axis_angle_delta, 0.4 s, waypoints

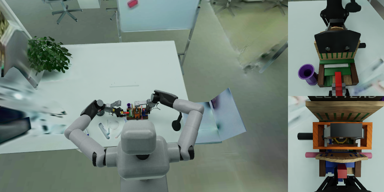R 441 -54 49, 0 28 -96, 100 -2 -1, 10. L 446 147 26, -2 -72 -69, -100 3 0, 30. Camera -170 4 1345, 51 -3 -86, -6 -100 0

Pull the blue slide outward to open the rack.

right position: 0.0 -1.6 -0.1; rotation: -0.82 0.12 -0.55 0.9; gripper: 0.0
left position: 0.1 0.3 -0.1; rotation: 0.65 -0.12 0.75 0.5; gripper: 0.0
